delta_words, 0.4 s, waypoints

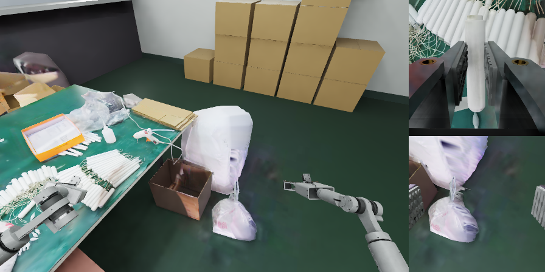R 410 730 555, -4 67 74, 100 2 3, 81. L -488 634 441, -37 75 55, 88 47 -3, 14. Base. Camera 755, 0 63 77, 100 0 0

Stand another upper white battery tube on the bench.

R right 0 L left 2 down 1 near 32 tipaway 12 ccw 2 tipright 3 close 4 B500500501
